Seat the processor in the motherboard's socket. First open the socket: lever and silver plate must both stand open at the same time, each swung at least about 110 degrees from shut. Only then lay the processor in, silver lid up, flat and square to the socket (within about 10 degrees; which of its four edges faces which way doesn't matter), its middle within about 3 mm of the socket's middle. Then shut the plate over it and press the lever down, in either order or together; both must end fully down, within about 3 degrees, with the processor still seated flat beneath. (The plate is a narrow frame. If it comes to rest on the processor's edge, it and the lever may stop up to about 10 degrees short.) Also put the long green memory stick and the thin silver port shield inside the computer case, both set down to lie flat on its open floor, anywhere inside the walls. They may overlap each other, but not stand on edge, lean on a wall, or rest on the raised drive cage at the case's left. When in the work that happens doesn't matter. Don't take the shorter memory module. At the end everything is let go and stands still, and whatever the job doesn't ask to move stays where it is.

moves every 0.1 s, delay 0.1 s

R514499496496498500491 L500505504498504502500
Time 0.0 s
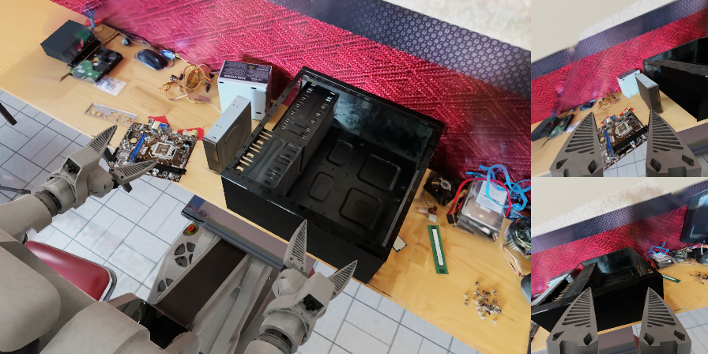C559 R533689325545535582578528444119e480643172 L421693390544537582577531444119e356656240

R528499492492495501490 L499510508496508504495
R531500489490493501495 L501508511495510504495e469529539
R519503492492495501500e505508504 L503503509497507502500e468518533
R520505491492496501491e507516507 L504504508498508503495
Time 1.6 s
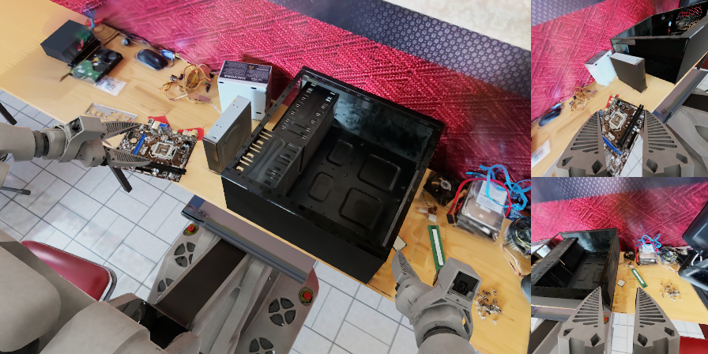C559 R578688313523570568590511458078e522638187 L419708402563563545537527411096e330672291

R528513503488493501493e537485533 L496514509495511507495
R531512504488493501500 L497512512495511506500
R525515511489493501494 L499510512496511505494e485473544
R523521515488493501494 L500511511495511505494e485467545
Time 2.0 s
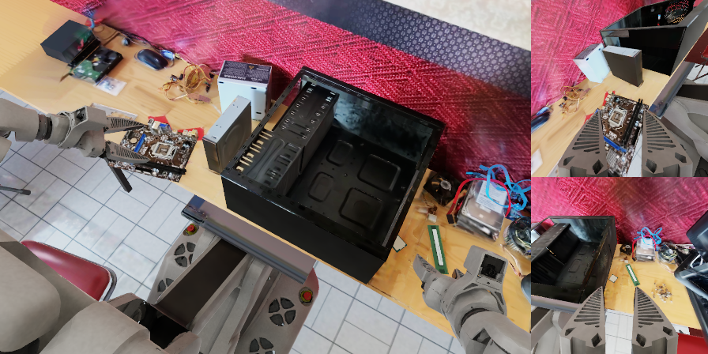C559 R589692314517579559593506465068e534633199 L418713405564570532523522405090e323665306

R520525515488492501500 L496513512496511507500
R517526517488493501500 L497511512496511506494
R516527519489494501500 L498509512496511505494e499467542
R517501522495496499500e520519540 L499503509498507503500e496469529
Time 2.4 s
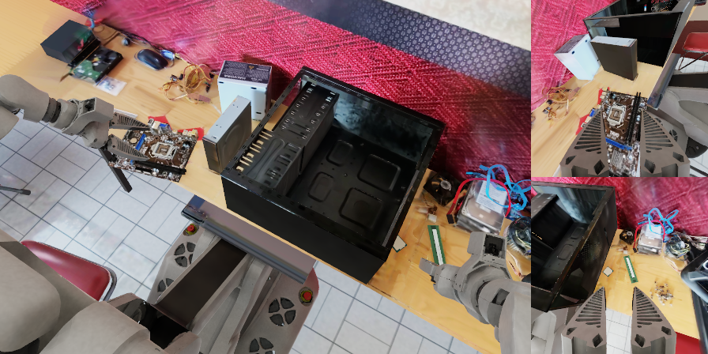C559 R594706316509589545596504473063e543630214 L418718409562577517507516402081e320654322

R525497531495494498500e526514550 L496506510498507504500
R526496530495495498500e525513549 L498507504497506503500
R531501536492493498492e527520566 L498505510497507504495e505471529
R535507542490492498492e527522582 L500507509496509504495e510463536
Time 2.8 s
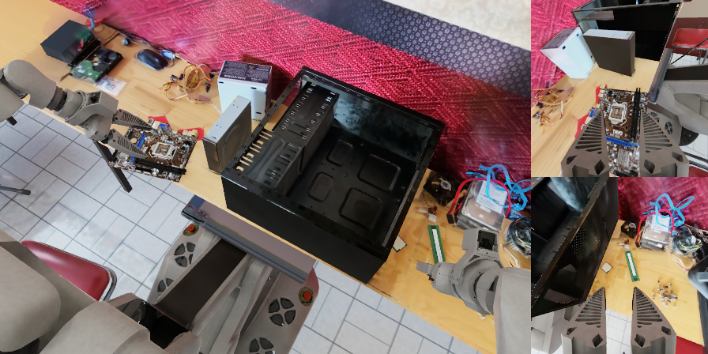C559 R596713318507591540597503476061e547635221 L417721411560580507497512401078e321645333

R535511549488490499500e526520594 L495507515497509506500
R530506554489489499500e523513594 L496502514499507504500
R527502560488488498500e521505597 L499498514500506502494
R526496561489488497500e518497595 L501501510499506502494
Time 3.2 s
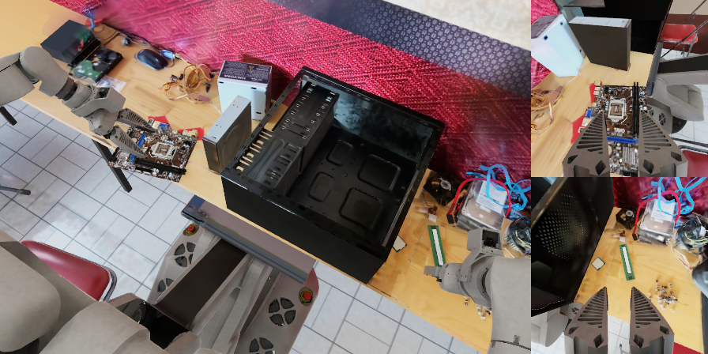C559 R601722318503594533597504478054e550642232 L416726413555584497485506401073e325635345

R525490557490488496500e514490588 L501499511499505502500e513488520
R524484551492490496500e510485574 L501495512500504501500e511489516
R521481542495492496500e507483556 L500495511500503501500
R516480533500496497500 L501497507
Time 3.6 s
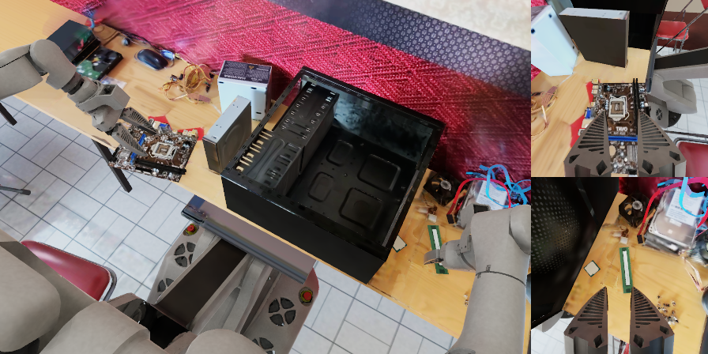C559 R606727329501598520599502488054e553643253 L416727415552585490478502402068e330632352

R509491518501498499500 L501498507500502500500
R504500508 L500501503
R503502505499499500500 L501499505500502501500e505495507
R503503504498499500500 L500501503e505494507
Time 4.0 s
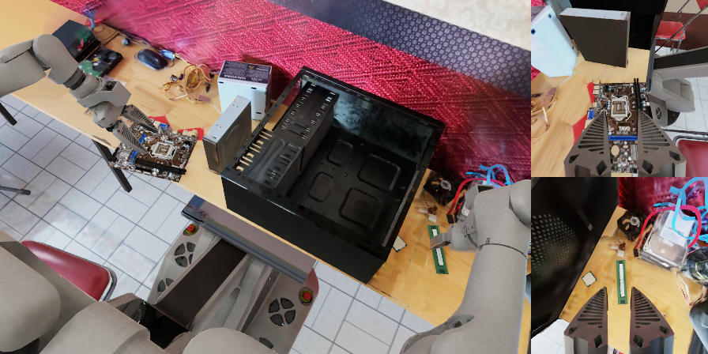C559 R610725335501598520600500491054e554641262 L416728416551585488476501403068e332633354

R503502505 L501496506500501500500
R502501505499499499500e501492508 L500498504
R501501502e502492504 L500499502
R503494505
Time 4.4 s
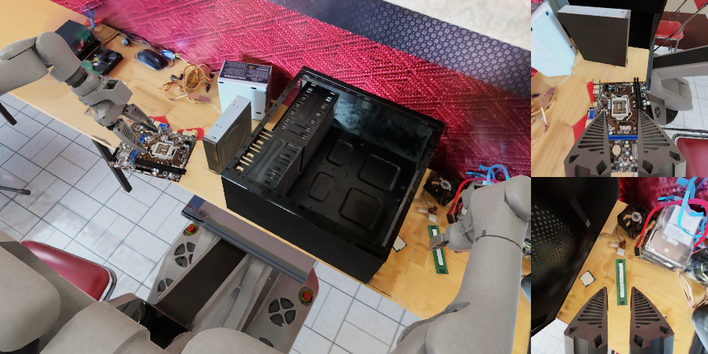C559 R610727336501599517600500492054e553640265 L416727417550585487475500403068e333632356

R503496502
hold
hold
hold
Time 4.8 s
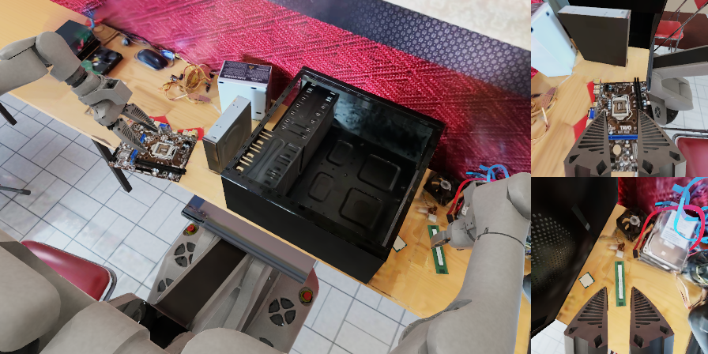C559 R611726337502598518600499492054e554639266 L416727418550585487475500403068e333632356

L501503500
L502505499
L503504499
L502505500
L502505500e502496503
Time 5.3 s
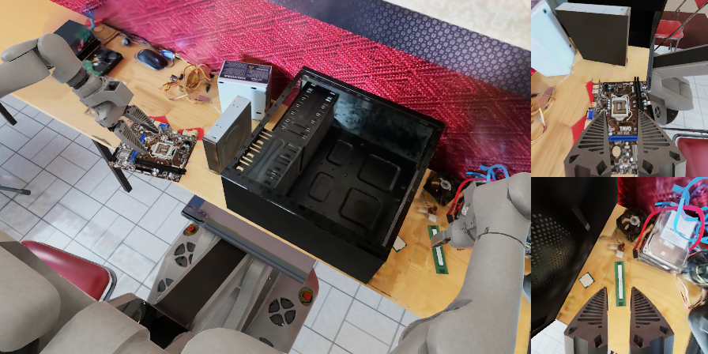C559 R611726337502598518600499492054e554639266 L416729417550586487475500403068e334632357

L503504500e502494503
L503500503
L503502501
L504503500
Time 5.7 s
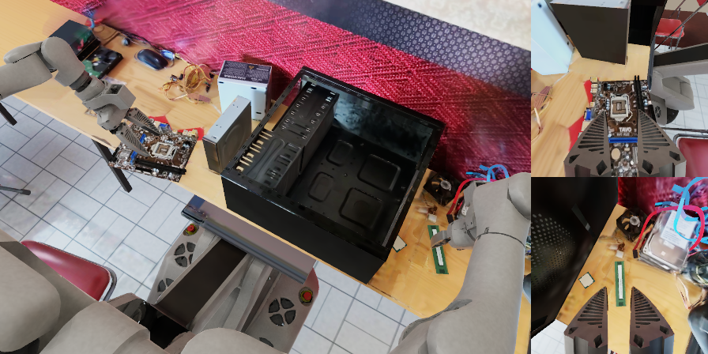C559 R611726337502598518600499492054e554639266 L417731417550586487475500403068e334632357

L502503500
L501504501
L501505501
L501505501
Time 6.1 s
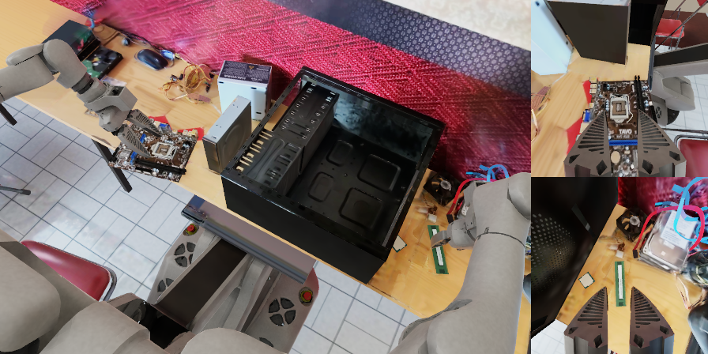C559 R611726337502598518600499492054e554639266 L417732417550586487475500403068e334633357

L501504501e502497502
L501505501e502496503
L501502503
L501500502
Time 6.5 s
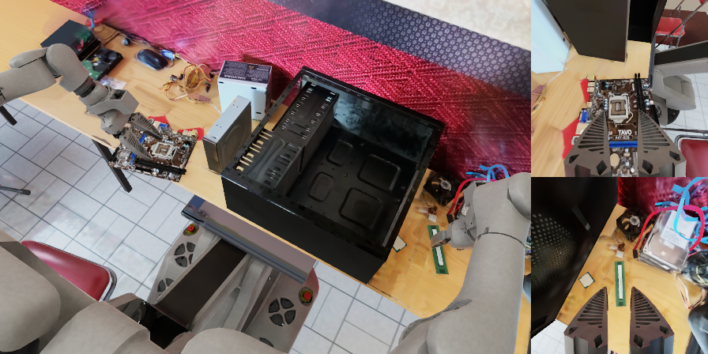C559 R611726337502598518600499492054e554639266 L417735416550586487474500403068e335632358

L501500501
L501501500
hold
hold
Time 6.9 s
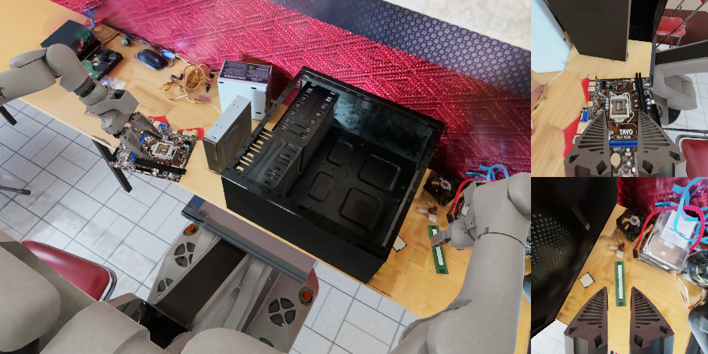C559 R611726337502598518600499492054e554639266 L417736417550586487474500403068e335633358

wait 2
L501501500
hold
L501500500500501500482
L501500500500501500482
L500500501501500500492
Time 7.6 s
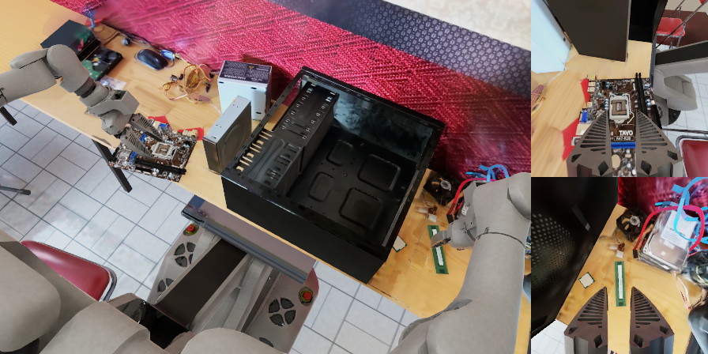C559 R611726337502598518600499492054e554639266 L418736417550585486474500403055e335633358

hold
hold
hold
hold
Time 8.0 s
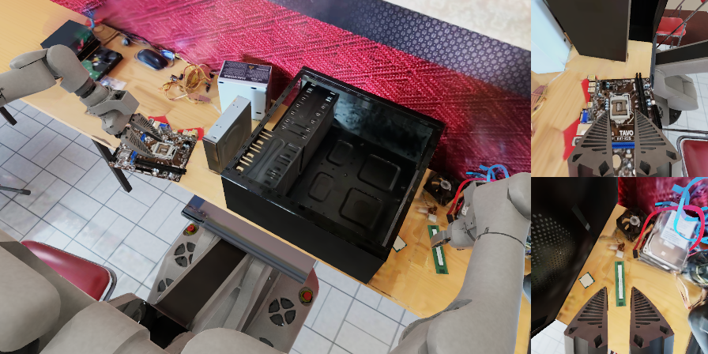C559 R611726337502598518600499492054e554639266 L418736417550585487474501403053e335633358

hold
L500497500501500505500
L500494500502500510500
L501490500504500514500
L504487501505500516500
L507484501505500516500
